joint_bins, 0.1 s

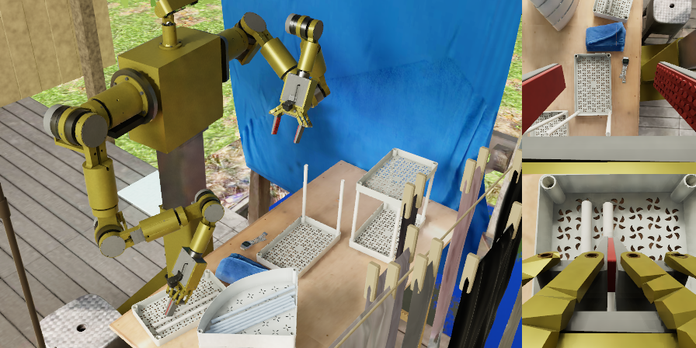R joints -84 85 -145 102 -1 -130 -18, 280 -406 34, -16 -47 -87, -94 34 -1, 0. L joints -145 -99 128 -116 -65 127 3, 359 104 417, -3 -42 -91, -100 7 -1, 80. Camera 1217 -1297 1401, -46 68 -56, 83 56 0

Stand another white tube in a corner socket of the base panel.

136 128 133 124 134 126 122 61 128 128 128 128 128 128 128 255
